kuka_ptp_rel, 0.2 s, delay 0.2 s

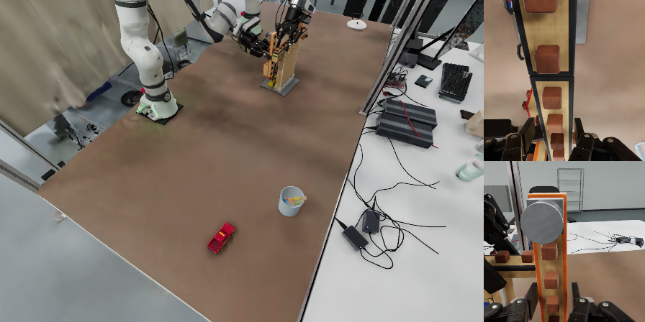R joints 69 10 -6 -134 -96 115 142, 446 -124 251, 96 -13 -26, -13 -99 1, 43. L joints -35 27 -13 -91 -25 133 -113, 479 -64 271, -7 -50 -87, 99 -13 -1, 50. Camera 850 -1135 850, -29 50 -82, 87 49 -1

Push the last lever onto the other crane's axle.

R: PTP_REL {A1 -0.11, A2 -0.04, A3 0.17, A4 -0.01, A5 0.02, A6 -0.04, A7 -0.03}
R: GRIP(43.6)
L: PTP_REL {A1 0.01, A2 0.09, A3 -0.01, A4 0.14, A5 0.04, A6 -0.06, A7 -0.01}
L: GRIP(49.3)
